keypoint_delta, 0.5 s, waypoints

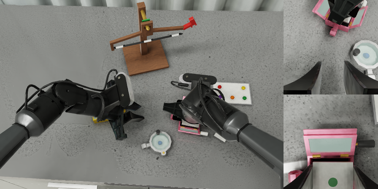R 109 680 292, 7 96 27, 97 0 -22, 46. L -43 632 281, 68 72 14, 20 0 -98, 26. Camera 715, -4 88 47, 100 4 0

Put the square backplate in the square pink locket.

R500502500500499499490501504 L500500500501500497498500505
